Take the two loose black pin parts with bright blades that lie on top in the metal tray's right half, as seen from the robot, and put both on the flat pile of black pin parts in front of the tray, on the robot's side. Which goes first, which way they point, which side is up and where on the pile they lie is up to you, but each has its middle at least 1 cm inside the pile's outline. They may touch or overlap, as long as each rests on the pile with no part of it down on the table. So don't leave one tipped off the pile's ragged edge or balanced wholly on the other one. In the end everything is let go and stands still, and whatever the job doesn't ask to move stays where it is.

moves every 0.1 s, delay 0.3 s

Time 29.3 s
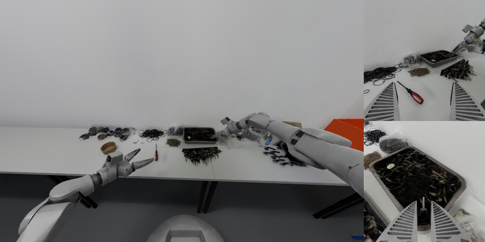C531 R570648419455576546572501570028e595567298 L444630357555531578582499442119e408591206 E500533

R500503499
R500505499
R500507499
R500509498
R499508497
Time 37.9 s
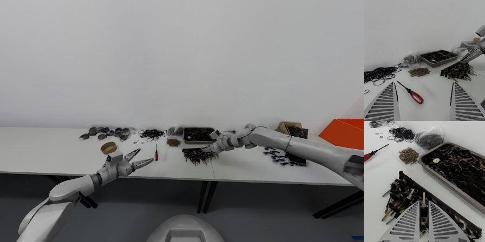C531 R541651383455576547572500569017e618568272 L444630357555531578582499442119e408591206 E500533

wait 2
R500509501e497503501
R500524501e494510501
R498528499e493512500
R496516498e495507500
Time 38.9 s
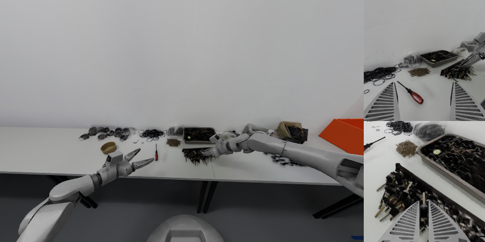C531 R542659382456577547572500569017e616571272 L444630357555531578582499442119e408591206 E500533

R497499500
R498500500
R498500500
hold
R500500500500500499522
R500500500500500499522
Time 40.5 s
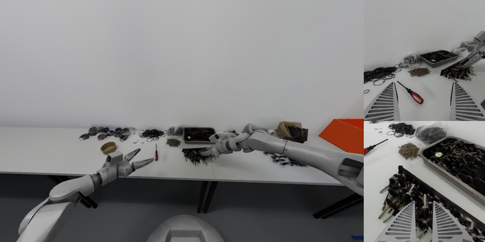C531 R540657382455576546572500570037e617570272 L444630357555531578582499442119e408591206 E500533

R501484501
R502484501
R502484501
R502484501
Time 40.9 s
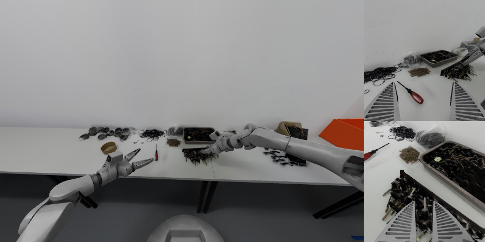C531 R540651382455576546572500570037e618568272 L444630357555531578582499442119e408591206 E500533

R501486501
R501492501
R501497500
hold
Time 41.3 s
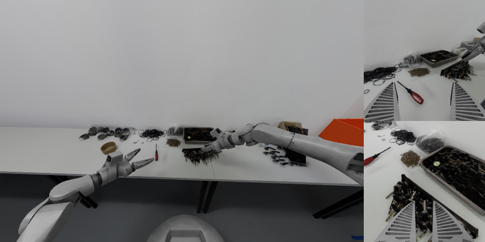C531 R540646382455576547572500570037e619566273 L444630357555531578582499442119e408591206 E500533

hold
hold
hold
hold
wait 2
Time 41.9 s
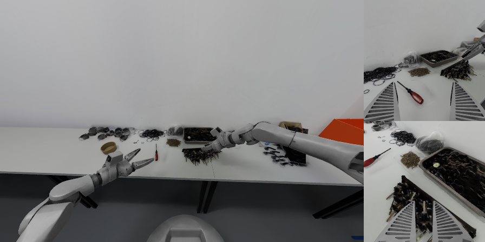C531 R540644382455576547572500570037e619565273 L444630357555531578582499442119e408591206 E500533

hold
hold
hold
hold
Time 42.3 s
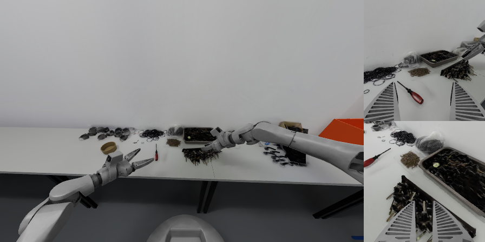C531 R540644382455576547572500570037e619565273 L444630357555531578582499442119e408591206 E500533

hold
hold
hold
hold
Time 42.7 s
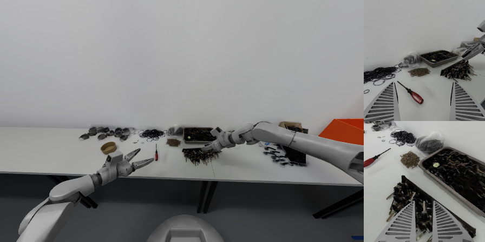C531 R540644382455576547572500570037e619565273 L444630357555531578582499442119e408591206 E500533

done
